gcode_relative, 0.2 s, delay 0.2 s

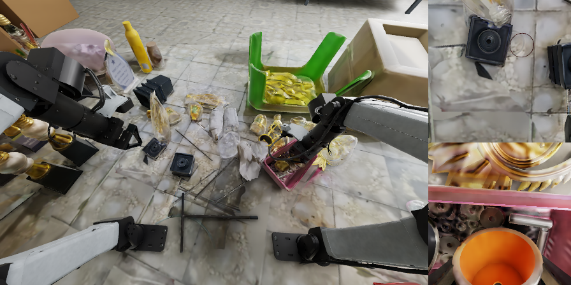R 288 -287 55, -1 0 -100, 64 -76 0, 54. L 256 291 198, 24 -7 -97, -26 -97 1, 97. Camera 53 4 541, 50 5 -87, 5 -100 -2

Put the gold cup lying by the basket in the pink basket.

T1 G91 G1 X0.7 Y-0.3 Z0.0 A-0.1 B-0.3 C0.3 S50.9
T2 G91 G1 X0.0 Y0.0 Z0.0 A0.0 B0.0 C0.0 S98.2
